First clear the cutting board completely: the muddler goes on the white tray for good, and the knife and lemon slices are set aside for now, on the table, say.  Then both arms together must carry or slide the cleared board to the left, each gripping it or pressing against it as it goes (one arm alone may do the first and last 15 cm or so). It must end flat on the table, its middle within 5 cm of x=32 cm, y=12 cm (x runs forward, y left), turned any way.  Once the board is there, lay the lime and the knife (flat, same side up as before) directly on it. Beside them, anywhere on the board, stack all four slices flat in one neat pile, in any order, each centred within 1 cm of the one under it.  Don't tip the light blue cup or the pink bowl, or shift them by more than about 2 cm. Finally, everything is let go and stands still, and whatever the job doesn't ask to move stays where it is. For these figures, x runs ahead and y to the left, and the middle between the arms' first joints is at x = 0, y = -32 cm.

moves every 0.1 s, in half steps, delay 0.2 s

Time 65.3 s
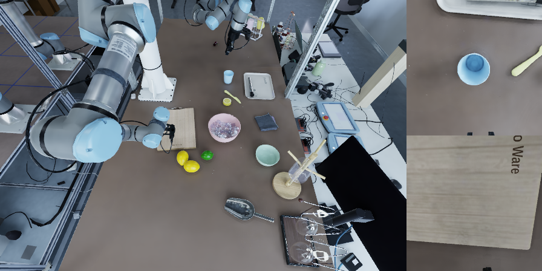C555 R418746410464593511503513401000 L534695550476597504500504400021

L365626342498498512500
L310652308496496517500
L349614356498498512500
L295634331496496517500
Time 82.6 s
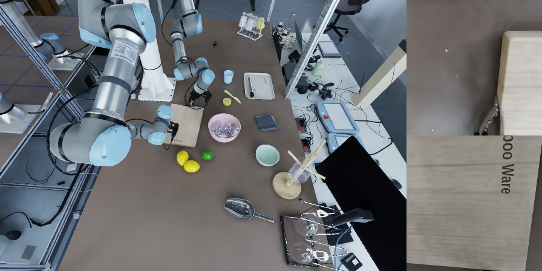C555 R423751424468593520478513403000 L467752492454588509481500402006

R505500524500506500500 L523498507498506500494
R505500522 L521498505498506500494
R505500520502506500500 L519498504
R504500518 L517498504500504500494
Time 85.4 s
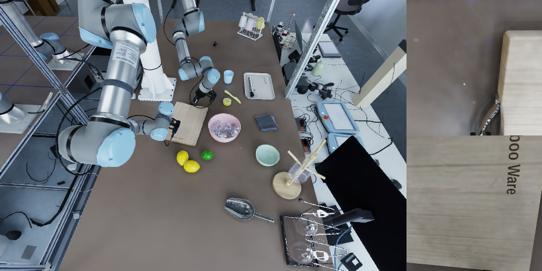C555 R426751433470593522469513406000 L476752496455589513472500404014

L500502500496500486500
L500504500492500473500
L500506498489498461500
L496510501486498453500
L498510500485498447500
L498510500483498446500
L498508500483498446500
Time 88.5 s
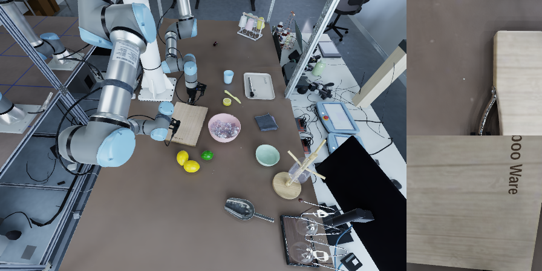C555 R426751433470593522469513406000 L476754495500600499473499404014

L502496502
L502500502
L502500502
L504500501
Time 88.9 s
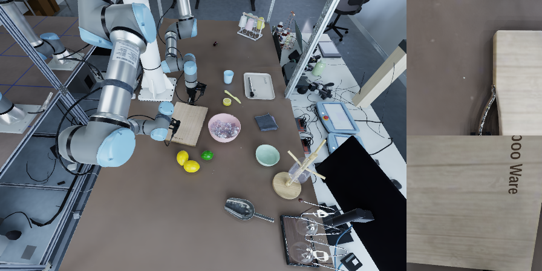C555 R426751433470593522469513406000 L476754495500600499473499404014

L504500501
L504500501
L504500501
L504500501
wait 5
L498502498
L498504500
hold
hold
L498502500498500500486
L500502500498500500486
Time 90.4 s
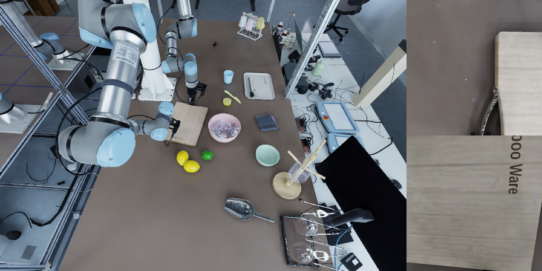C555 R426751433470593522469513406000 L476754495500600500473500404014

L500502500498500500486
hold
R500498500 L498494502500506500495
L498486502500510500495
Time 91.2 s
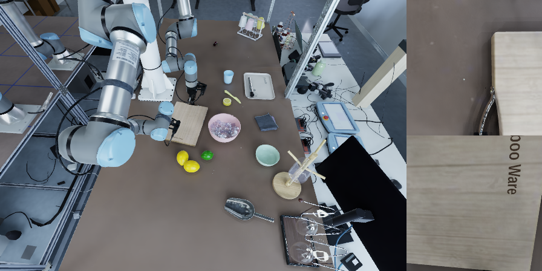C555 R426751433470593522469513406000 L476753495500600499469499405007

R520500546500508500500 L536496530500514500494
R522500548500508500500 L536496532500510500493
R522500548500506500500 L536496532500510500493
R522498548500506500500 L535498534500508500493
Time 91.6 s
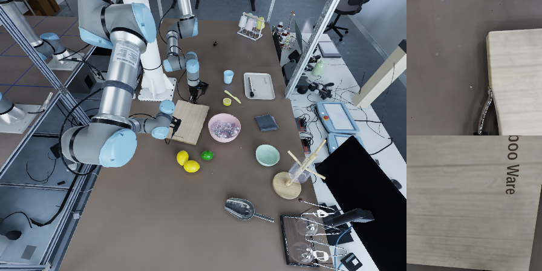C555 R428751438471593524466513407000 L480752499500600499463499407007

R522498550500506500500 L535498534500508500493
R522498550500506500500 L535498534500508500493
R522498548500506500500 L535498534500506500493
R522498548 L531496536
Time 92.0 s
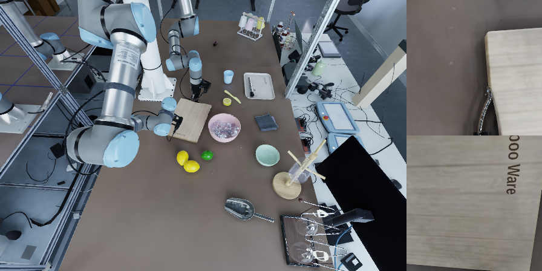C555 R430751443471593524464513408000 L484752502500600499460499408008

R522498546 L525496541
R524498545500500500500 L522496544
R524500545 L520498546500498500493
R524500545500496500500 L518498548
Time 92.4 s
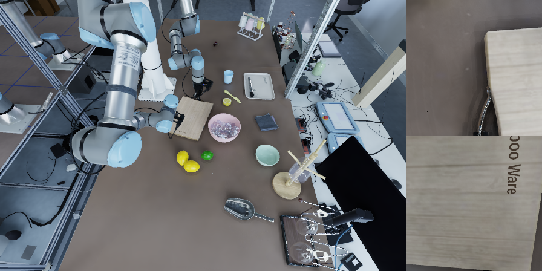C555 R433751448472593525462513408000 L487752507500600499458499409008

R524500543 L518498548
R524500543 L518498548
R521500542 L518498546502496500493
R521500540500496500500 L512498547
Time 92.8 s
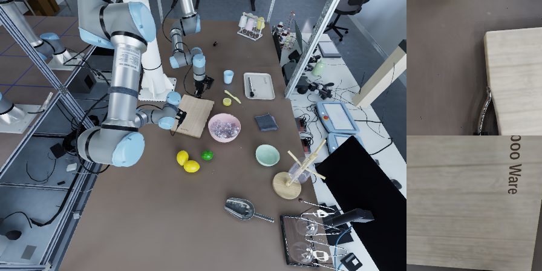C555 R436751454471593524464513408000 L489752512500600499459499409008

R521500538500494500500 L508498549502494500493
R521500536500492500500 L504498550500492500493
R520500534500490500500 L502496550500490500493
R520500534500490500500 L502496550500490500493
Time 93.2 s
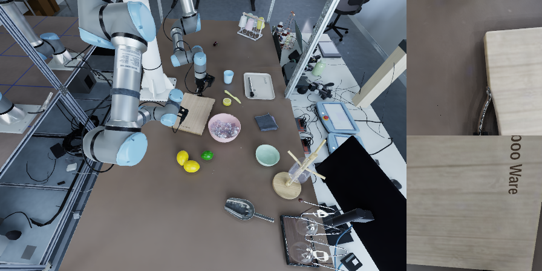C555 R438751458471593524465513407000 L490753517500600499460499408008

R520500534500490500500 L502496550500490500493
R520500534500490500500 L502498550500490500493
R520500534500490500500 L500498550500490500493
R520500532500490500500 L498498551500490500493
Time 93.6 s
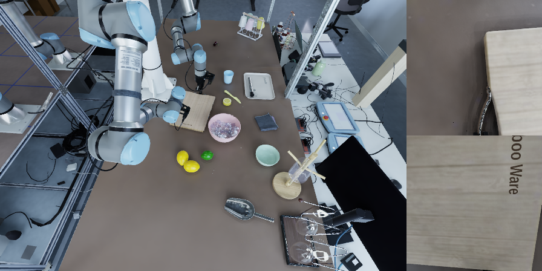C555 R440751462470593523469513406000 L490752524500600499465499406008

R520500532500488500500 L496498549500490500493
R520500530500488500500 L494498549500488500493
R520500530500488500500 L494498549500488500493
R522500529500488500500 L492496549500488500493
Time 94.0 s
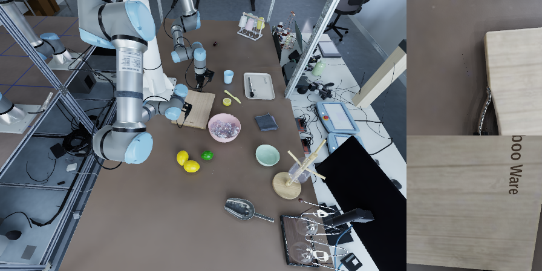C555 R442751466469593521473513404000 L490753530500600499469499405008

R522500529500488500500 L492498549500488500493
R522500529500488500500 L490498550500488500493
R520500530500488500500 L490498548500488500493
R520500530500488500500 L488498548500488500493
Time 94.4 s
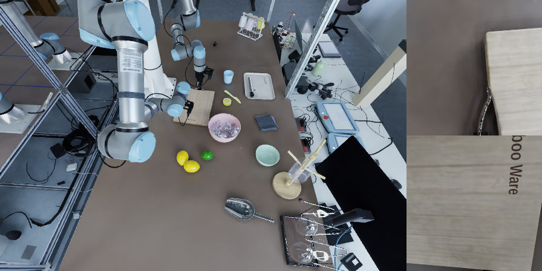C555 R445751469468593520478513403000 L489753536500600499473499404008

R520500530500488500500 L488498546500488500493
R520500530500486500500 L486498546500488500493
R520500532500486500500 L486498546500488500493
R520500532500486500500 L486498546500488500493
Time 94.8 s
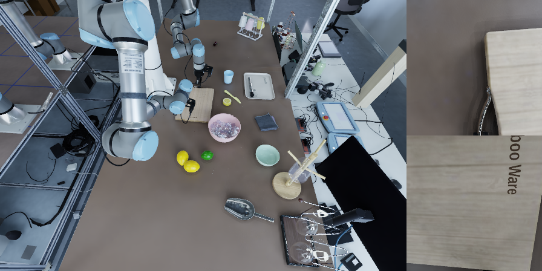C555 R447751473467593518483513402000 L488753542500600499479499402007

R520500532500486500500 L486498546500488500493
R520500532500488500500 L486498546500488500493
R520500532500488500500 L486498546500488500493
R520500532500488500500 L486498546500488500493
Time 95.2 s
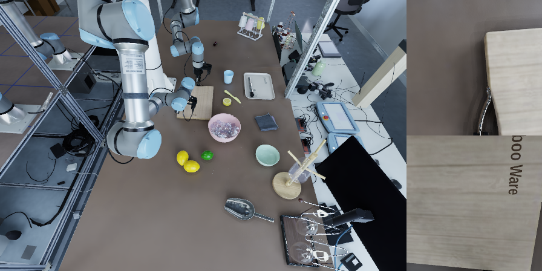C555 R449751476466593516489513401000 L486753548500600499484499401007

R518500534500488500500 L486498546500488500493
R519500536500488500500 L486498546500488500493
R519500536500488500500 L486498546500490500493
R519500538500490500500 L486498546500490500493
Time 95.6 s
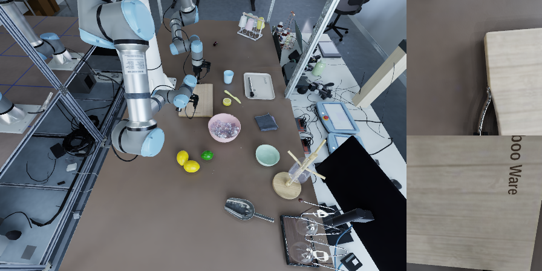C555 R451751480465593514493513401000 L485753553500600499488499401007

R519500538500490500500 L488498546500490500493
R519500538500490500500 L488498546500490500493
R519500536500490498500 L488498546500490500493
R517500538500490498500 L490498546500492500493
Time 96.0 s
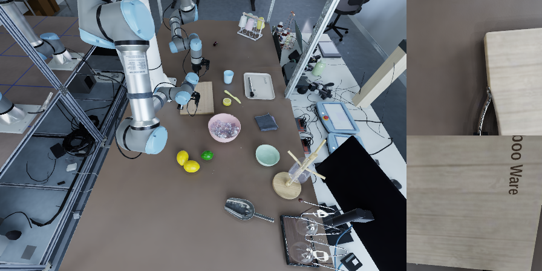C555 R453751485464593513498513401000 L483753559500600499493499400007

R515500540500492498500 L492498547500492500493
R514500545500494500500 L494498547
R512500545500494500500 L494498547
R510500547 L496498547500496500493
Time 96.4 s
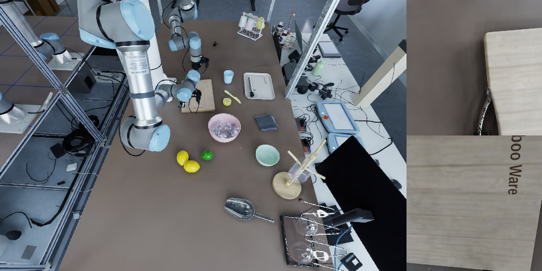C555 R455751489464593511502513401000 L482753565500600499497499400007

R510500547500494500500 L496498547
R508500547 L496498549500496500493
R508500547 L496498547
R506500548 L500498548
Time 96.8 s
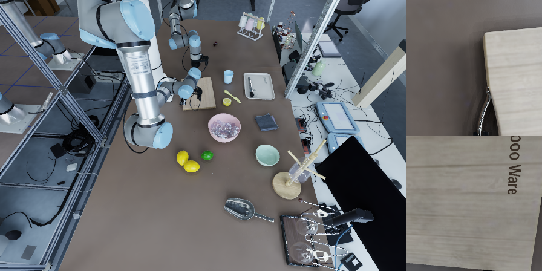C555 R456751494464593511504513401000 L481753571500600499498499400008

R506500550 L502498548
R504500550 L504498548
R505500552 L504498548
R503500552 L504498548
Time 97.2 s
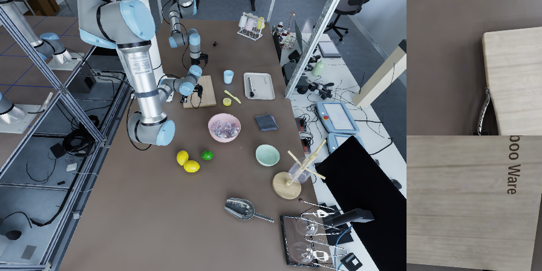C555 R457751500464593510505513401000 L481753577500600499499499400008

R503500552 L504498548
R503500552 L504498548
R503500552 L504500548
R503500542 L505504538500500500514
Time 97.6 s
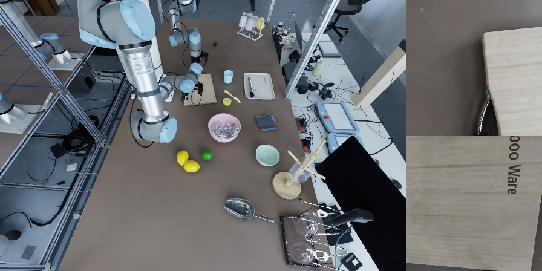C555 R458751505464593510505513401000 L481753582500600499500499400008

R502500534 L504508530500500500505
R501500526 L503508522500500500505
R501500520 L502508518500500500505
R500500516 L504506516500500500495
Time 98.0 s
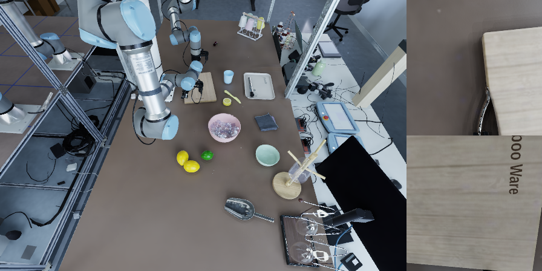C555 R458751511464593510505513401000 L482754587500600499500499400017

R500500514 L504504514
R500500512 L504504514502500500488
R500500512 L504502514502500500488
R498500514 L502494516502500500488
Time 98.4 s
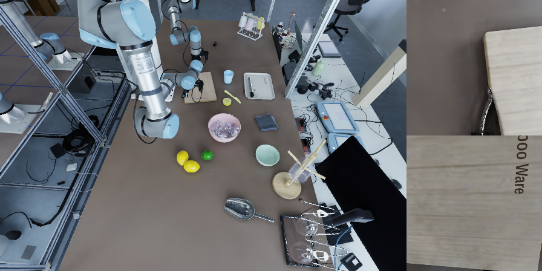C555 R458751512464593510505513401000 L482754588500600498499498400013

R498500516 L503486520
R499500526 L504486528500500500493
R501500536 L504486534500500500493
R504500544 L505490540500500500493
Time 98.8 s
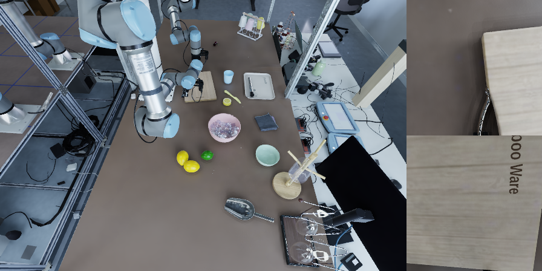C555 R458751514464593510505513401000 L482753590500600499500499400008

R504500548 L506494544
R504500550 L506496546
R503500552 L506496548
R503500552 L506496548
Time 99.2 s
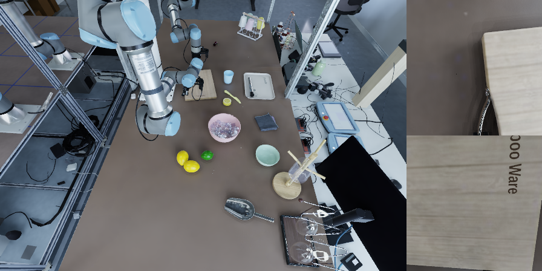C555 R459751519464593510505513401000 L482753595500600499500499400008

R502500546 L505498542
R502500546 L505498542
R504498546 L506498544
R504498548 L506498546
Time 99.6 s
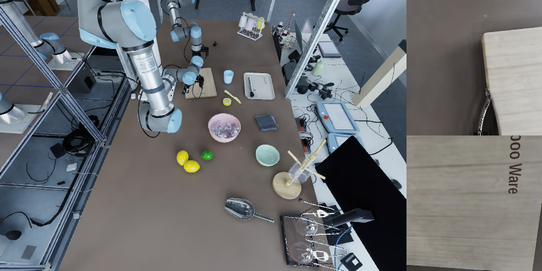C555 R459751524464593510505513401000 L483753600500600499500499400008

R504498550 L506498548
R503500552 L506498548
R503500552 L506498548
R503500552 L506498548
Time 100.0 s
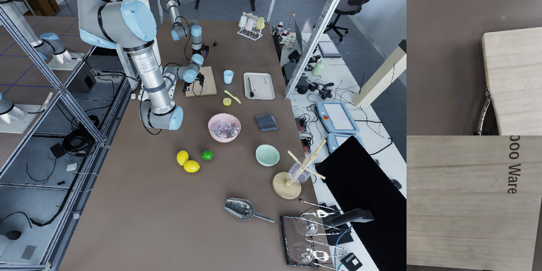C555 R460751529464593510505513401000 L483753606500600499500499400008

R502500546 L505498542
R504500546 L505498542
R504498546 L506498544
R504498548 L506498546
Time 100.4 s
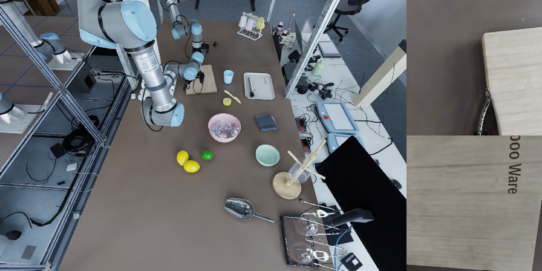C555 R460751535464593510505513401000 L484753612500600499500499400008

R504498550 L506498548500502500493
R505500552 L506498548
R505500552 L506498548
R505500552 L506498548
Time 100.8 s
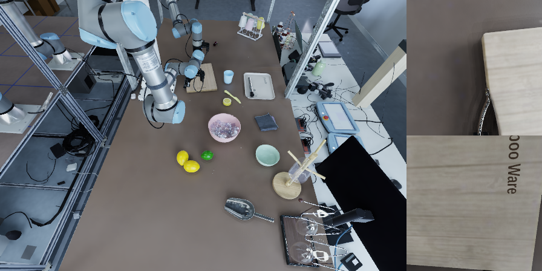C555 R461751541464593510505513401000 L484753617500600499499499400008

R504498546 L505498542
R504498548 L505498542
R504498548 L506498544
R504498550 L506498546
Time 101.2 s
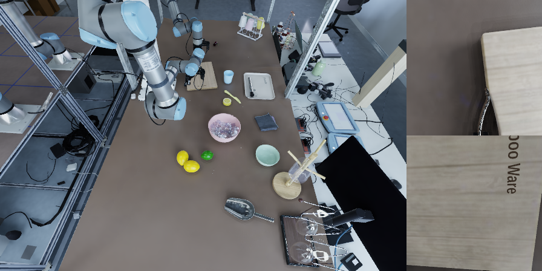C555 R462751546464593510505513401000 L485753623500600499499499400008

R505498552 L508498547
R505498554 L508498547
R505498554 L508500549
R505498554 L507500552
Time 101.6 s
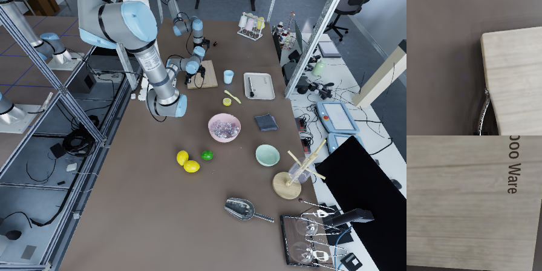C555 R462751552464593510505513401000 L486752628500600499499499400008

R504498548 L506500546
R504498548 L506500546
R504498548 L508502545
R504498550 L508502547
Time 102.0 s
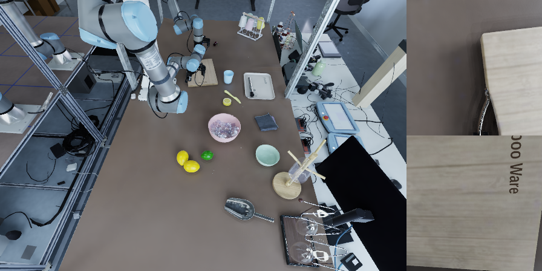C555 R463751557464593510505513401000 L486752634500600499499499400008

R505498552 L508502549
R505498552 L509502551
R505498554 L509500551500502500493
R505498554 L509500551
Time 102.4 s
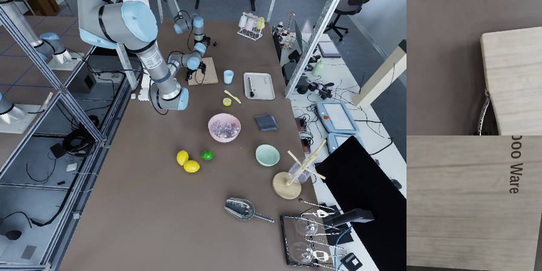C555 R464751563464593510505513401000 L487752639500600499499499400008

R506498548 L506500546
R506498548 L506500546
R506498548 L506502546
R506498550 L508502547
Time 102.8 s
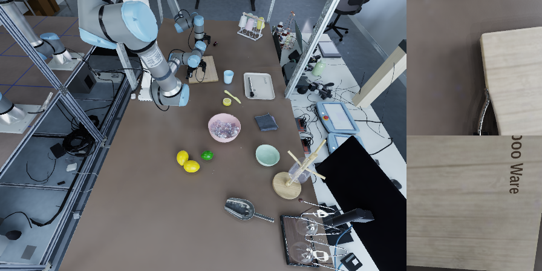C555 R464751568464593510505513401000 L488752645500600499498499400008

R507498552 L508502549
R507498552 L509502551
R507498554 L509500551
R507498554 L509500551
